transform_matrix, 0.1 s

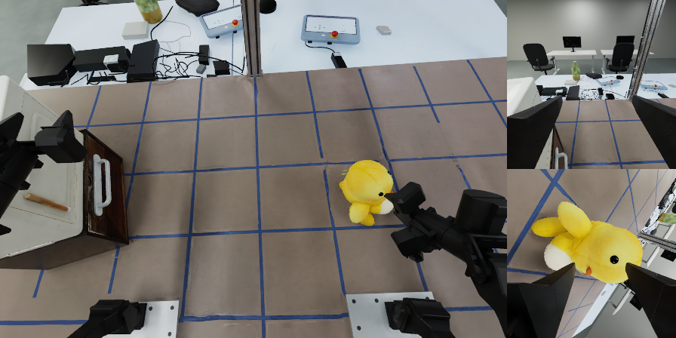R 261 -341 211, 65 27 -71, 50 55 67, 61. L 363 378 483, 98 1 -18, 1 -100 -1, 86. Camera 99 -16 808, 42 4 -91, -1 -100 -5
right matrix: -0.571 0.497 0.654 0.261 0.791 0.547 0.275 -0.341 -0.221 0.674 -0.705 0.211; gripper: 0.061
left matrix: 0.182 0.008 0.983 0.363 -0.009 -1.000 0.009 0.378 0.983 -0.010 -0.182 0.483; gripper: 0.086

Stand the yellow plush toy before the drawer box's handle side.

right matrix: -0.720 0.284 0.634 0.251 0.570 0.763 0.305 -0.332 -0.396 0.581 -0.711 0.189
